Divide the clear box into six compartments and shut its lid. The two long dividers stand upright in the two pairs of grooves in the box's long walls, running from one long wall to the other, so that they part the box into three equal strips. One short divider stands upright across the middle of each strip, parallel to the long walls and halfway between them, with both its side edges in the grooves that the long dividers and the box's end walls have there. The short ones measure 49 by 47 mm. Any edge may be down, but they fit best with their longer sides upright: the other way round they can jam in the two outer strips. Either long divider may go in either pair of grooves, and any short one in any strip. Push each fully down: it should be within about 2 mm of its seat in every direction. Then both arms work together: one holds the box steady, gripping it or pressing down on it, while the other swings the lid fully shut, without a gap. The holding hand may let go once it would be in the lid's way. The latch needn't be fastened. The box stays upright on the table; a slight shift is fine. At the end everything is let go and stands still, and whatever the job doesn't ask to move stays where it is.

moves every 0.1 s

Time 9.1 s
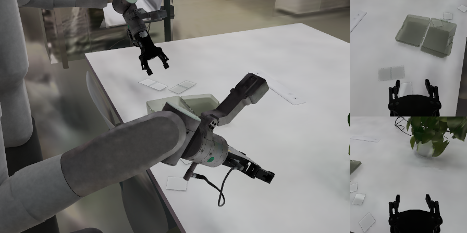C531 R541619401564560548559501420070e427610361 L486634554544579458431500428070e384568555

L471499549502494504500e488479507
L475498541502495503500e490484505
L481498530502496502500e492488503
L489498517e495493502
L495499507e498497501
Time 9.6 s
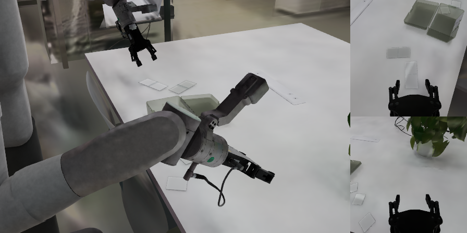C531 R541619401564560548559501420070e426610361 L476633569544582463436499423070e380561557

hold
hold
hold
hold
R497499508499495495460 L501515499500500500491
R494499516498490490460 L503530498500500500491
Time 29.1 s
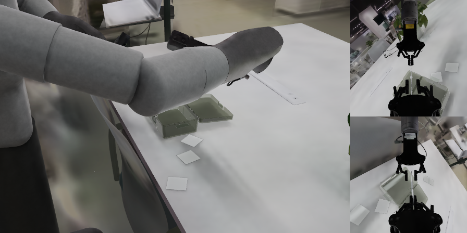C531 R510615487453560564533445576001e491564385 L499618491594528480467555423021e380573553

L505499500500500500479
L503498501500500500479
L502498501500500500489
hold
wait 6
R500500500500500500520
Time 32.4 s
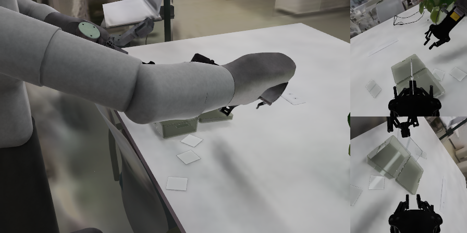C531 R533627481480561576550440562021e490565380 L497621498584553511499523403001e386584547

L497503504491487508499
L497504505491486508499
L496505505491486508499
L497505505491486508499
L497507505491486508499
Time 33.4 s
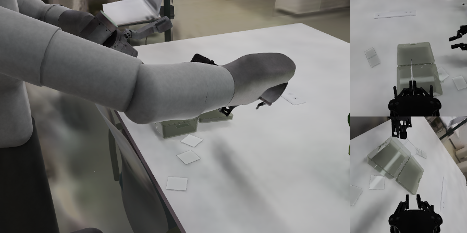C531 R533627481480562576550440562021e490565380 L494627502562575524534501406001e399584544

L499508502499498502499
L499506503499498502499
L499507503499498502499
L499507502499498502499
L499505501
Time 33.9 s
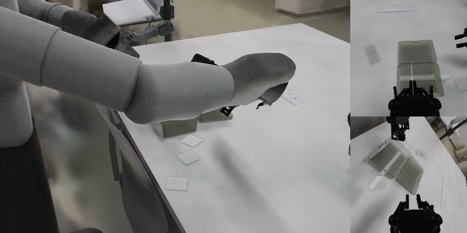C531 R533627481480562576550440562021e490565380 L493630503559577524537500407001e400583544

L499503501
hold
hold
hold
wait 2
L500501500500500499499
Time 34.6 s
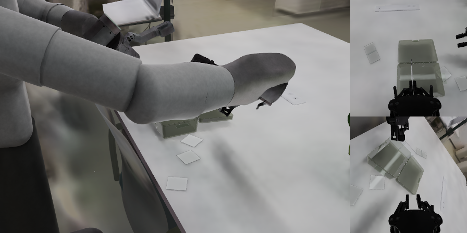C531 R533627481480562576550440562021e490565380 L493630503559577524537500407001e400583544

L500502500499500498499
L499506500
L499508499
L499507499e503493503
L500506499e504492504
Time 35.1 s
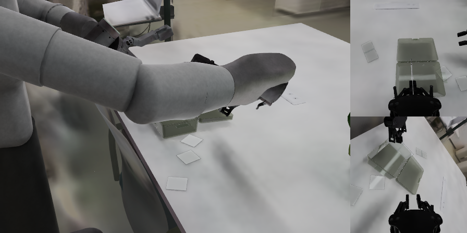C531 R533627481480562576550440562021e490565380 L493633503560577523538499407001e399583544

L502504502
L501505501
L500506501
L500507500
L500506500e503495502
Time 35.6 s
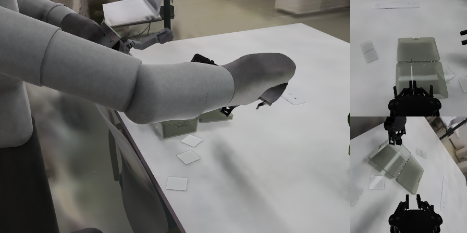C531 R533627481480562576550440562021e490565380 L493636503560576523538499407001e399582545

L500503499e503495502
hold
hold
hold
L501501501
L500502501
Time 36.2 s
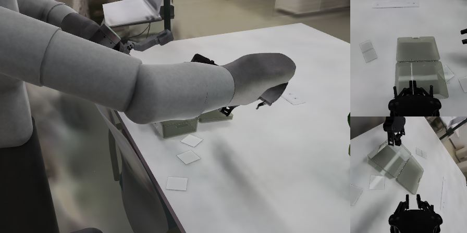C531 R533627481480562576550440562021e490565380 L493636503560576523537499407001e400581545

L500503500
L500504499
L499506499
L499507499e503496501
L499507499e504495502
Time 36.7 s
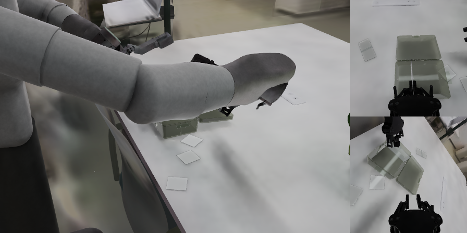C531 R533627481480562576550440562021e490565380 L493639503560576523537499407001e400580545

L500502500
hold
hold
hold
L500504500
L500507500
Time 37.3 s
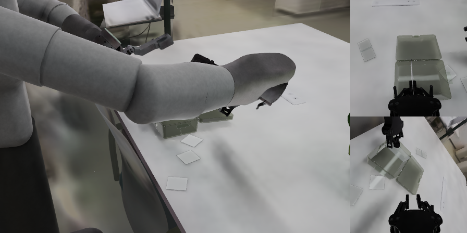C531 R533627481480562576550440562021e490565380 L493640503561576523537499407001e401580546

L500508500
L499508499
L499508499
L499506499
L499505499e504496501
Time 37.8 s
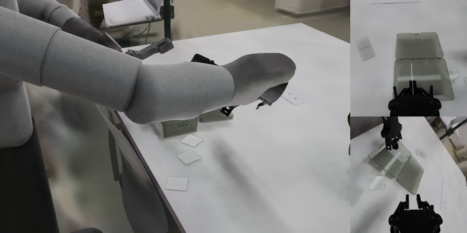C531 R533627481480562576550440562021e490565380 L493643503560576524538499407001e401581545

L499506499e504496501
L500503500
hold
hold
hold
L500501500500500500514
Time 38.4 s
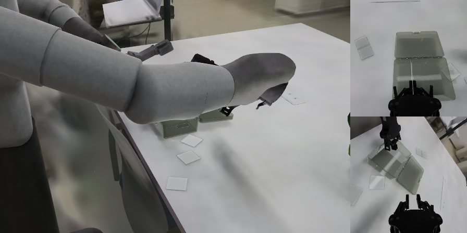C531 R533627481480562576550440562021e490565380 L493644503560576523537499407002e402580546

L500501500500500500513
L500500500500500500510
hold
hold
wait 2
R494496499504497495500 L497487498
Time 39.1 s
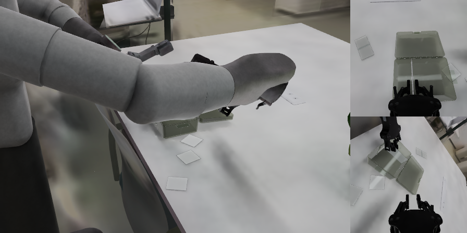C531 R533627481480561577548438562021e490565379 L493643503560576524538499407013e401579546

R488492498509494490500 L493475496
R485492496509493491500 L500476512500496500540
R487494495507494492500 L507484528499493500540
R489495497506495493500 L510489535500491501536
R489494497506495493500 L510492536500491501517e502485507
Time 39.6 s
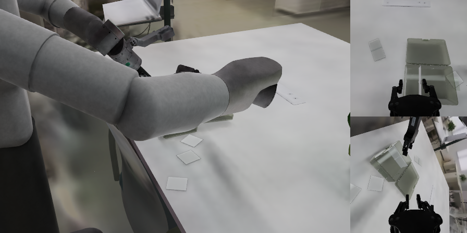C531 R527623480481553583531423556021e489566370 L493636512556578528546498411057e400575548

R489493497507495492500 L510493536500491501506e503484507
R490493498507495493500 L509493536500491501500
R489494497507495493500 L509497535500491501500
R489493498507495492500 L510500537500490501500
R489494497507495493500 L509502535499491501500
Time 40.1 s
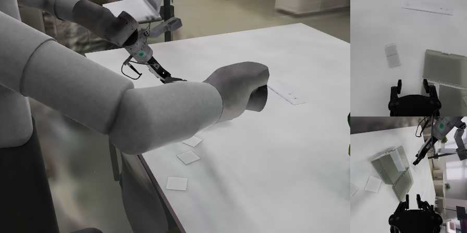C531 R521620479480545587513413548021e487567364 L498635529549579535560499420060e401571550

R489494498507495493500 L509503534499491501500e505490502
R489494497507495493500 L509506535500490501500e507490501
R490493498506495493500 L509506534501491501500
R490494498506496493500 L508511531499492501500
R489493498507495493500 L507514530499493501500
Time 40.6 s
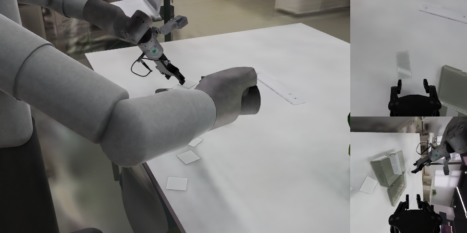C531 R516616478477537590497407538021e485569359 L502639545542581541571499430060e404569550

R490495498506496494500 L506514528500493501500
R495496499504498496500 L503511516500495501500
R496496499504498496500 L503511511499497501500e508496498
R496496499504498496500 L504512510499498501500e508496498
R496497499503498497500 L503509513501498501500
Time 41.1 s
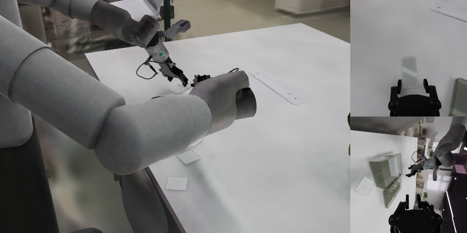C531 R513614478476532591487406530021e484570357 L504645553538582543576499435060e407569549

R497497499502498497500 L503508508500498500500
R497497500502499498500 L502507506
R498498500502499499500 L501507505500498501500
R498499500501499499500 L500507505
R499498500501499498500 L500506504
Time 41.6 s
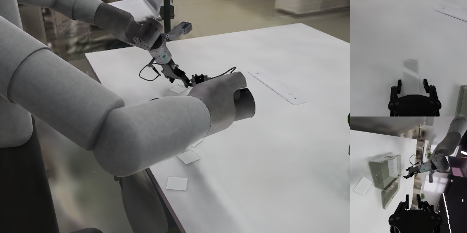C531 R511614477474531592483405527021e484570357 L505648556537582544578499437060e409569547

R498498500 L500506504
R499498500502500499500 L500506504
L500505503500499501500
L499504501e504496500
L499502499e503495501
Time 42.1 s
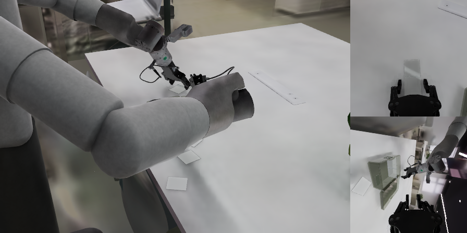C531 R511613477474530592482405526021e483570356 L505650557536582544578500438060e410569547

hold
hold
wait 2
L500503500500500500494
L500505499500500500494
L500506499
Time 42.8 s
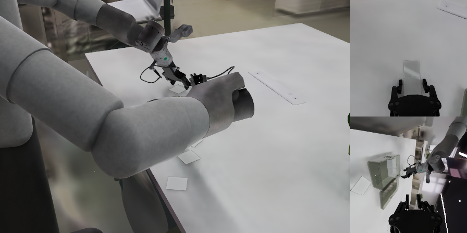C531 R511613477474529592482405525021e483570356 L506650557536582545578499438055e410569547

L499508499
L499508500
L499507500
L499504500500500500485
L499502500500500500485
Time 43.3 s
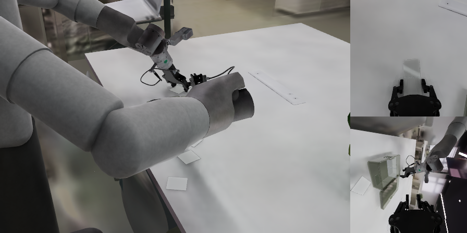C531 R511613477474529592482405525021e483570356 L506652557536582545578499438049e411570546

L499502500500500500490
L499502500500500500493
L498502500500500500493
L498502500500500500493
L499501500
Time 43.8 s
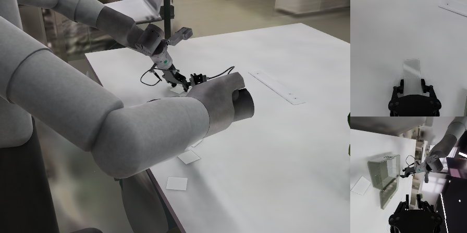C531 R511613477474529592482405525021e483570356 L506652557537582545578499438047e410570547

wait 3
L499492500
L499484500
L502466496500504499490
L505451491500508497490
L506457485500514495490
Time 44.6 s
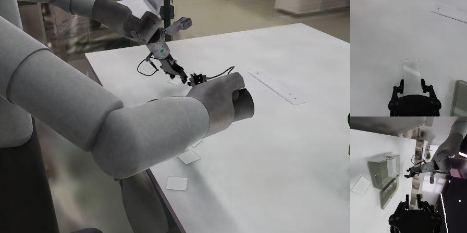C531 R511613477474529592482405525021e483570356 L505641554540582541572499431047e406565550

L504470481500518495490
L501481479501518495490
L501483479501518495490
L501486478500519496490
L501485480500518495490
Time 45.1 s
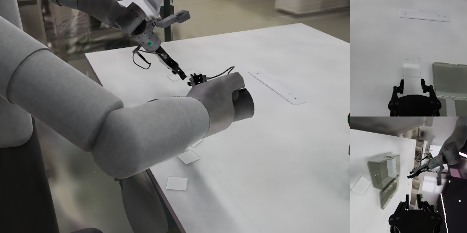C531 R511613477474529592482405525021e483570356 L505633542557578524545494411047e397560555

L501486480500518495490
L500487479500518496490
L500488480501518496490
L501488480501518495490
L501489479500518495490
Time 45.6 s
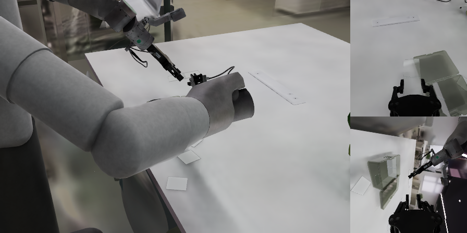C531 R511613477474529592482405525021e483570356 L505629531568574502512492401047e390557557

L500489479500518495490
L500489480500518496490
L501490480500518496490
L502490481501518495490
L501491482501518495490
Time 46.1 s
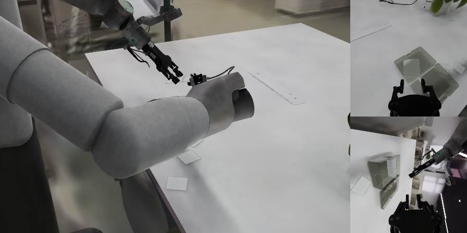C531 R511613477474529592482405525021e483570356 L504626519569569478477492403047e388555557

L501490481500518495490
L502490482500517495490
L502490482501517495490
L502490480501518495490
L503490480500519495490
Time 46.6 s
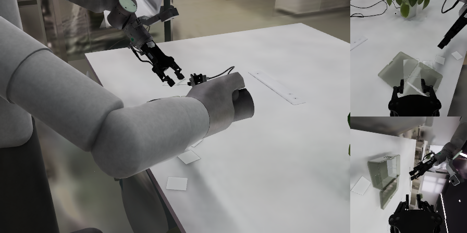C531 R511613477474529592482405525021e483570356 L503623507562564455445495416047e390554557

L503491480500518495490
L504493490501510497490
L503494491501509497490
L502493488501511497490
L503493488500511497490
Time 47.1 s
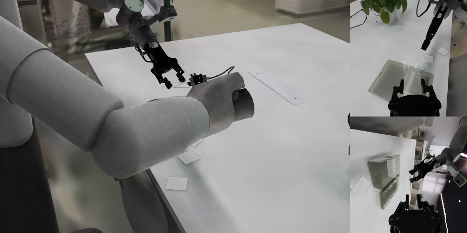C531 R511613477474529592482405525021e483570356 L502621500553562442428497431047e394554556

L504493494500506497490
L503495496501505498490
L502495494501506498490
L503494493500506497490
L503495494500505498490
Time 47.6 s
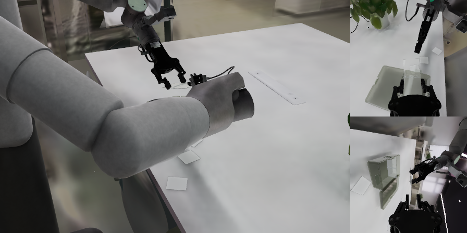C531 R511613477474529592482405525021e483570356 L502620496549560437421499439047e397554556

L503495495500505498490
L503494495500505498490
L503495496501504498490
L503496498501502498490
L503496500
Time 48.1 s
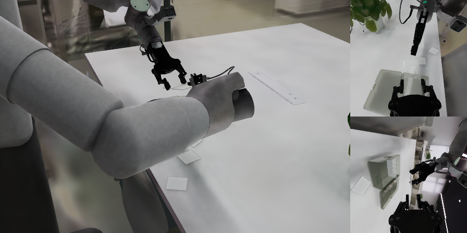C531 R511613477474529592482405525021e483570356 L502620494545560434417500444047e399554555

L502497501
L502497501
L502497501
L502497501
L502498500
L501498500
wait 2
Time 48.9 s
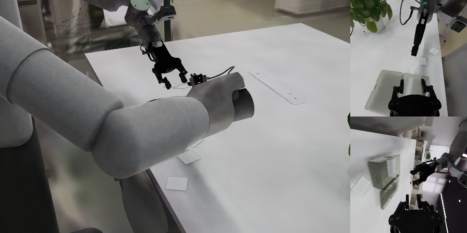C531 R511613477474529592482405525021e483571357 L503619494546560434417501444047e400554555

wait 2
R498502506500499499500
R496503511500498498500
R495503514
R496502513
R497501510500499499500
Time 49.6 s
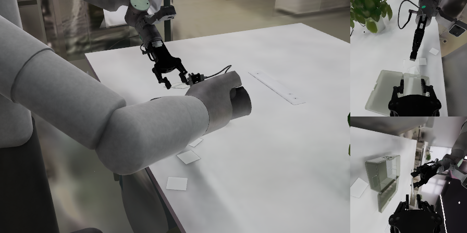C531 R510615482473530592480405525021e484572360 L503619494546560434417501444047e399553555

R497501508
R498501507
R498502507
R498502507
R498502507
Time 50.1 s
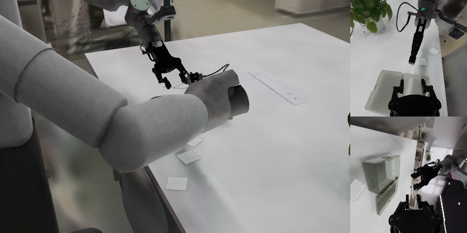C531 R509615484473530592479405525021e484572362 L503619494546560434417501444047e399553555

R498501505
R499501503499500500479
R499500502499500500479
R499499502500499500489
hold
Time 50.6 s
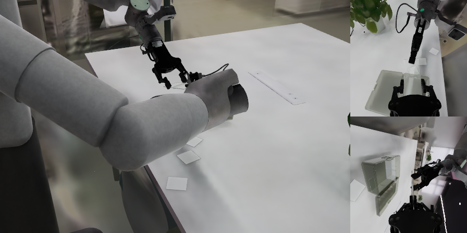C531 R509616485473531591479406526001e485572362 L503619494546560434417501444047e399553555

hold
hold
hold
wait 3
L500500500500501500514
L500500500500501500513
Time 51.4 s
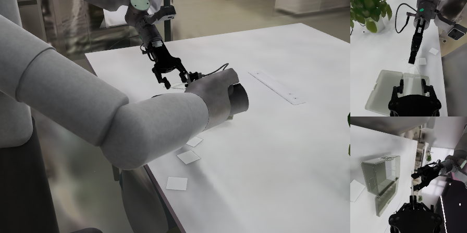C531 R508616485473531591479406526001e485572363 L502619494545560434417501444053e400553555

L501500500500500500510
hold
hold
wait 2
L499496501
L497490502
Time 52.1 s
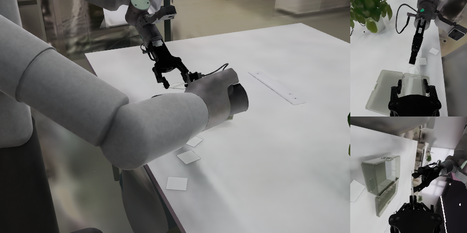C531 R508616486473531591479406526001e485572363 L502618495545560434417501444059e398553555

R501499500495501504499 L496486505501496494500
R502499500489502509499 L496484508503493487500
R502497502488501510499 L490486505503493486461
R501497503488501509499 L486487501503493487461
R502498503488501509499 L484490498503492487473
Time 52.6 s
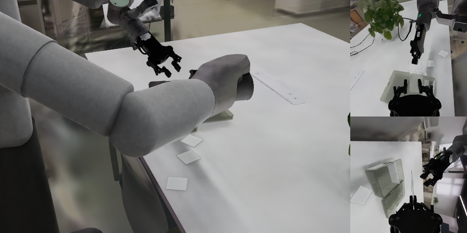C531 R509616485469543585496410544001e488568366 L500610498566551445428522434026e386552558

R502497503488501510499 L484492497503491488492
R502498503488501510499 L484500494504491489500
R502498503488501509499 L486504492504491489500
R502499503487501509499 L487508489504491490500
R503498503487501509499 L488509489504491491500
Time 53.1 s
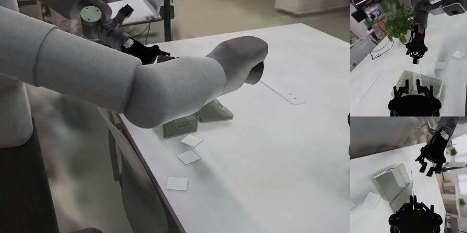C531 R509615486461554575514423563001e491562374 L495610497585538463449543426021e377553558

R502498503493501505499 L491507491502495495500
R502499503494501504499 L493508492502495496500
R500501501492501506499 L497507495503493494500
R501500503492501505499 L494509490502495496500
R501500503496500503499 L495507493501497498500
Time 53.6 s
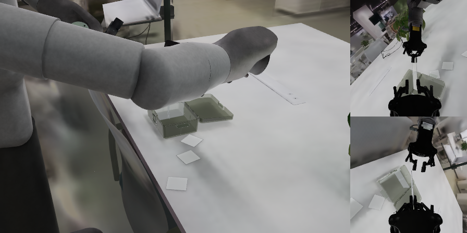C531 R510615487457559569522433571001e492559380 L494612495592531475462551423021e379557558

R501500502496500503499 L497505494502497498500
R501500501494501505499 L498506495503495496500
R501499502493501506499 L497507493503495496500
R500500502494501505499 L496508493503496497500
R500501503497500502499 L497504495
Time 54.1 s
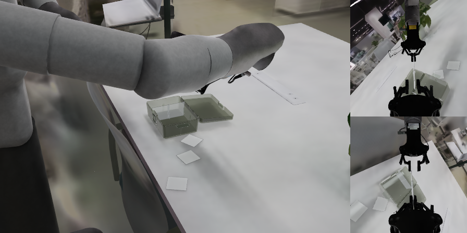C531 R510615487453561564528442577001e493558386 L493614494595525485472558423021e383561557

L498503496
L499501498
L499501498
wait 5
L506502498
L510504498
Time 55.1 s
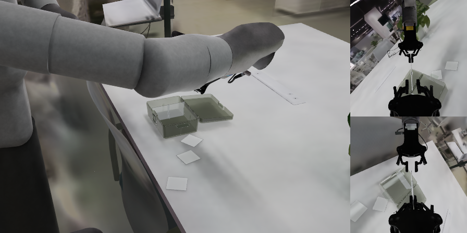C531 R510615487453561563528443577001e493558387 L494615493595526484472558423021e384563556

L512504499
L511503500
L508501500
L507501501
L507501501
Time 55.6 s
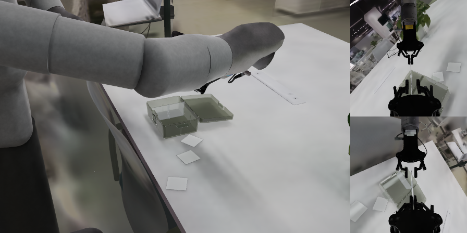C531 R510615487453561563528443577001e493558387 L498617492595526484472558423021e388564555

L507500500
L508500500
L508500501
L505499502500499500478
L503498501500499500479
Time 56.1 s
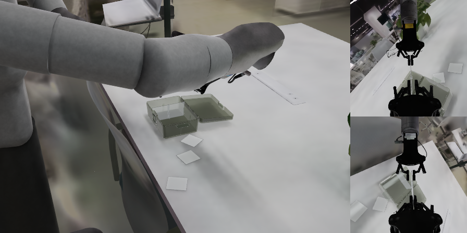C531 R510615487452561563528443577001e493558387 L500618492595526485472558423006e390565555

L502498501500499499489
L501498500
L501498500
L501498500
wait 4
R500500500500500500520
R500500500500500500520
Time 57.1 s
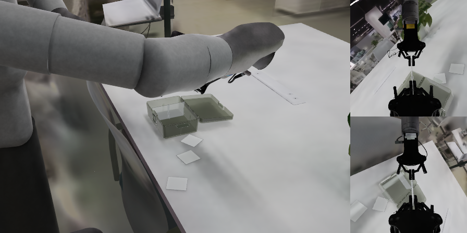C531 R510615487453561563528443577010e493558387 L500617492596525485473558423001e390565555

R500500499499500500516
hold
hold
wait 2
R507491490
R514482481
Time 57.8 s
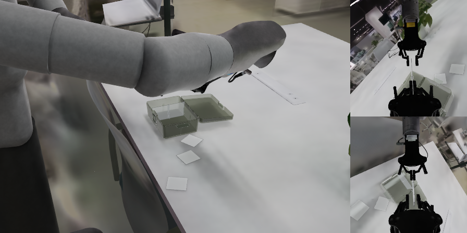C531 R511613485452562562528444578020e493557385 L501617492596525485473558423001e391566555

R517482482
R510498483497508502500 L499502500496495504499
R503512480494514504500 L499503500492489507499
R499520474492516505500e498496460 L500500497490487507499
R498521473492516506500e497496463 L499501496490488508499
